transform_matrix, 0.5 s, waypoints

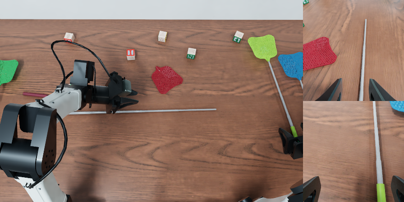R 266 -450 77, 83 19 -52, 24 -97 1, 75. L 365 58 104, 12 -89 -44, -99 -13 -1, 30. Camera 3 -16 893, 41 2 -91, 1 -100 -2
right matrix: 0.498 0.235 0.835 0.266 0.132 -0.972 0.195 -0.450 0.857 0.013 -0.515 0.077; gripper: 0.075
left matrix: 0.053 -0.991 0.122 0.365 -0.436 -0.133 -0.890 0.058 0.898 -0.006 -0.440 0.104; gripper: 0.030

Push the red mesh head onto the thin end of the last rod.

right matrix: 0.596 0.263 0.759 0.300 0.186 -0.964 0.188 -0.391 0.781 0.029 -0.624 0.081; gripper: 0.091
left matrix: 0.017 -0.999 0.038 0.358 -0.547 -0.041 -0.836 0.041 0.837 -0.007 -0.547 0.074
